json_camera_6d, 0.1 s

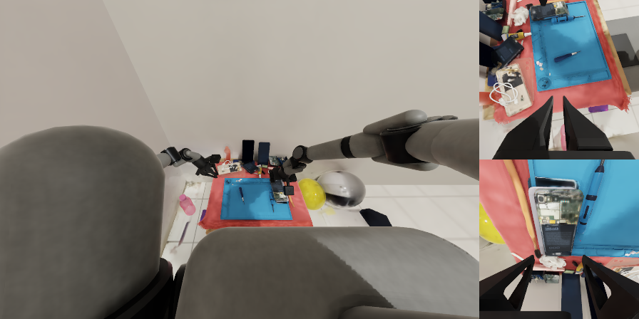R 215 116 728, -3 54 84, -100 3 -5, 81. L -124 82 699, 60 63 48, -18 70 -69, 16. Base. Camera 667, 0 -71 -71
{"right": {"position": [0.215, 0.116, 0.728], "rotation": [0.050, 0.840, -0.540, -0.998, 0.028, -0.049], "gripper": 0.081}, "left": {"position": [-0.124, 0.082, 0.699], "rotation": [0.775, -0.326, -0.541, -0.183, 0.703, -0.687], "gripper": 0.016}, "base": [0.000, 0.000, 0.000]}

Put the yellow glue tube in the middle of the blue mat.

{"right": {"position": [0.219, 0.118, 0.729], "rotation": [-0.050, 0.838, -0.544, -0.999, -0.049, 0.015], "gripper": 0.082}, "left": {"position": [-0.124, 0.082, 0.699], "rotation": [0.775, -0.325, -0.542, -0.186, 0.703, -0.687], "gripper": 0.016}, "base": [0.000, 0.000, 0.000]}
